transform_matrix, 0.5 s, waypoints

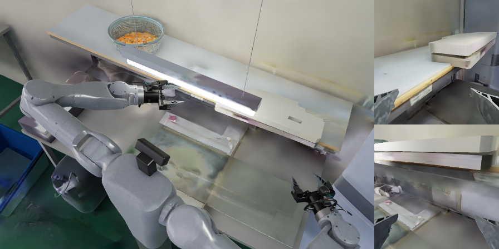R 442 -380 323, 65 75 -16, 75 -66 -7, 82. L 434 203 384, 74 -66 -15, -67 -74 -6, 82. Camera -257 -386 1325, 49 39 -78, 62 -78 0
right matrix: 0.155 0.746 0.648 0.442 0.075 -0.663 0.745 -0.380 0.985 -0.067 -0.159 0.323; gripper: 0.082
left matrix: 0.068 -0.669 0.740 0.434 -0.145 -0.741 -0.656 0.203 0.987 -0.062 -0.147 0.384; gripper: 0.082

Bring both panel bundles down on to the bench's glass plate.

right matrix: 0.083 0.838 0.540 0.562 0.064 -0.545 0.836 -0.360 0.994 -0.035 -0.099 0.375
left matrix: 0.088 -0.668 0.739 0.477 -0.083 -0.744 -0.663 0.065 0.993 -0.003 -0.121 0.380
